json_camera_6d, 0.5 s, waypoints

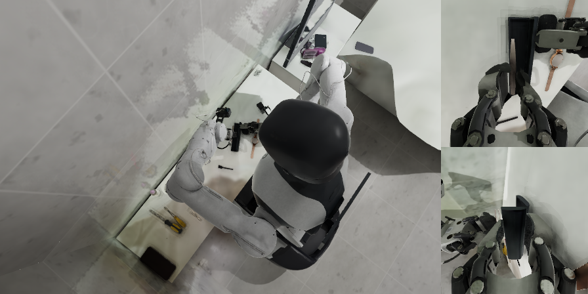R 111 -100 1409, -94 -6 34, 32 21 92, 31. L 55 -62 1376, 36 -1 93, 93 6 -36, 7. Camera 1383, 0 -22 -98
{"right": {"position": [0.111, -0.100, 1.409], "rotation": [0.124, -0.976, 0.181, 0.325, 0.212, 0.922], "gripper": 0.031}, "left": {"position": [0.055, -0.062, 1.376], "rotation": [0.050, -0.998, -0.026, 0.930, 0.056, -0.362], "gripper": 0.007}}

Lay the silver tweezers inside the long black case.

{"right": {"position": [0.111, -0.100, 1.409], "rotation": [0.125, -0.976, 0.180, 0.324, 0.212, 0.922], "gripper": 0.017}, "left": {"position": [0.060, -0.058, 1.387], "rotation": [0.054, -0.998, -0.023, 0.930, 0.059, -0.362], "gripper": 0.000}}
